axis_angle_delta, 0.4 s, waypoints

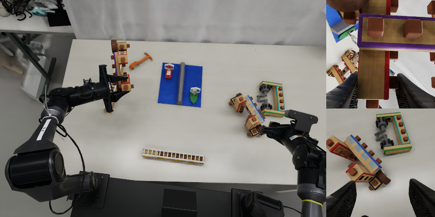R 248 -351 230, 63 -11 -77, -17 -99 0, 62. L 342 203 242, 56 -72 -40, 69 14 71, 43. Camera -38 35 950, 39 3 -92, 11 -99 2

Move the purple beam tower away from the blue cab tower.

right position: 0.0 0.0 0.0; rotation: -0.48 0.53 0.71 0.1; gripper: 6.3
left position: -0.6 5.2 -0.8; rotation: -0.50 0.57 0.65 29.6; gripper: 0.0
